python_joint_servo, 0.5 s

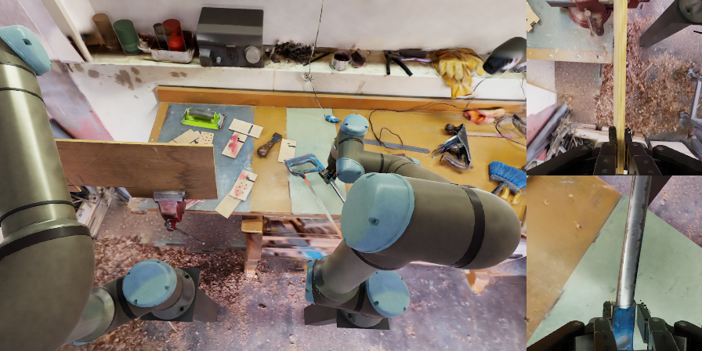R joints 82 -87 130 -134 -90 -42, 424 -236 62, 0 0 -100, -56 83 0, 29. L joints 119 -102 89 -79 -87 -63, 284 628 416, 0 6 -100, -100 -4 0, 8. Camera -111 29 963, 51 -1 -86, 3 -100 3
right.servo_j([1.423, -1.510, 2.269, -2.337, -1.578, -0.736])
right.gripper.move(0.029)
left.servo_j([2.069, -1.782, 1.552, -1.385, -1.519, -1.101])
left.gripper.move(0.008)

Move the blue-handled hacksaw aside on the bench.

right.servo_j([1.389, -1.288, 1.945, -2.243, -1.575, -1.266])
right.gripper.move(0.000)
left.gripper.move(0.000)
